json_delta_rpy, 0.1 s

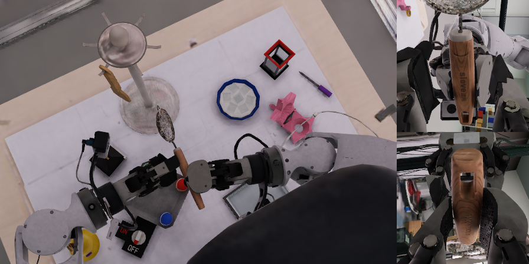R 291 5 250, 27 95 16, -1 -16 99, 23. L 333 23 255, 8 -98 -17, -5 -18 98, 44. Camera 195 35 1134, 19 -10 -98, -45 -89 0

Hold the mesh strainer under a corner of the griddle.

{"right": {"grip": 0.07}, "left": {"position": {"x": -0.5, "y": 8.0, "z": 1.3}}}
